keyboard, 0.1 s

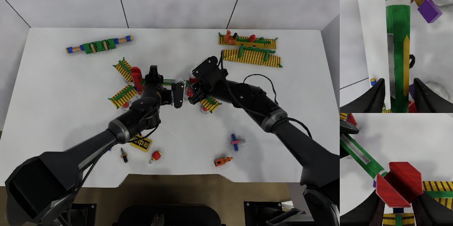R 80 632 296, -48 72 51, 73 1 68, 30. L -42 652 306, 5 70 71, -4 71 -70, 34. Camera 750, 0 96 29, 100 0 0

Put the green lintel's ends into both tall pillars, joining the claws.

R> a1 f1 x30
